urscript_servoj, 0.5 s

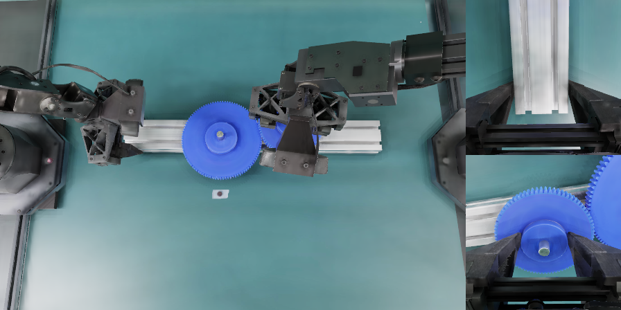R joints -9 14 15 0 62 -91, 61 -86 69, 1 0 -100, 15 99 0, 55. L joints 20 -11 63 -29 18 47, 58 212 24, -1 -39 -92, -100 2 1, 60. Camera -140 -4 682, 23 4 -97, 0 -100 -4
servoj([-0.1567, 0.2373, 0.2685, 0.0078, 1.0748, -1.5900]) # right
rq_move(64) # right
servoj([0.3519, -0.1969, 1.1026, -0.4991, 0.3169, 0.8149]) # left
rq_move(46) # left

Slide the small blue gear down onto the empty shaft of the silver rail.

servoj([-0.1568, 0.2647, 0.3036, 0.0107, 1.0226, -1.5911]) # right
rq_move(207) # right
rq_move(187) # left
